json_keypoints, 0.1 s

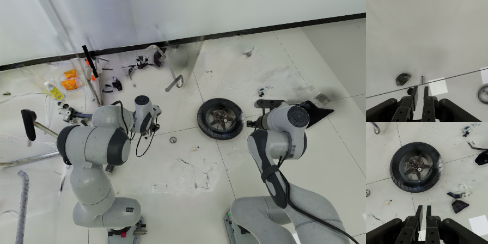R 370 -331 367, 40 1 -92, -2 -100 -2, 10. L 490 205 52, 0 -1 -100, -3 -100 1, 14. Camera -99 34 1256, 48 -3 -88, -1 -100 2
{"right": {"points": [322.5, -332.1, 476.8, 370.4, -315.8, 367.0, 369.8, -346.0, 366.4]}, "left": {"points": [489.3, 205.8, 172.1, 489.2, 187.7, 52.2, 490.2, 221.7, 51.9]}}

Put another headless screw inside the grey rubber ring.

{"right": {"points": [304.6, -351.5, 489.2, 356.9, -335.1, 381.5, 356.8, -365.2, 381.0]}, "left": {"points": [489.2, 204.1, 169.2, 488.2, 186.9, 49.3, 489.2, 221.2, 49.2]}}
